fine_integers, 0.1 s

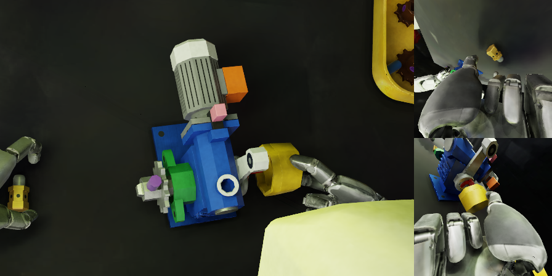R 349 -117 79, 36 93 0, 1 -1 100, 62, tips -55 -62 201, -53 -136 201, -22 -77 100, -1 -79 92, 17 -86 81. L 329 237 47, 0 -39 -92, 100 1 0, 63, tips -55 62 199, -53 137 200, -21 76 100, 0 78 94, 19 84 83. Camera 140 211 900, 29 -24 -93, -3 -97 24
34917,-11663,7880,3803,20215,20322,6182,-5518,-6180,20115,-5253,-13628,20102,-2167,-7716,9956,-129,-7937,9205,1661,-8550,8068,32856,23703,4698,19879,20157,-4039,6302,-5458,6243,19901,-5283,13668,20014,-2052,7618,9970,-16,7770,9399,1872,8447,8290

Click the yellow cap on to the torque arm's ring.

34607,-11077,7794,3640,20220,20348,1812,-5522,-6171,20116,-5241,-13602,20102,-2167,-7717,9955,-132,-7942,9200,1658,-8554,8065,32846,24112,3604,19870,20169,-4047,6631,-5446,6270,19901,-5265,13629,20014,-2044,7607,9982,-16,7771,9399,1872,8448,8289
